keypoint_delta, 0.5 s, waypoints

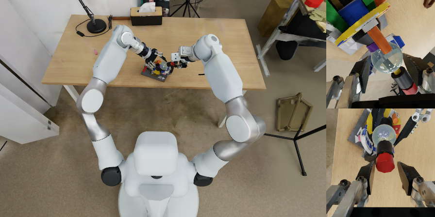R 71 743 698, -39 80 46, -7 -53 85, 37. L 10 785 718, 67 74 5, 55 -54 64, 50. Camera 877, 1 88 48, 100 -1 0

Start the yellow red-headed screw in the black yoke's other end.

R505517480502475557464455511 L500500500493507492507493509
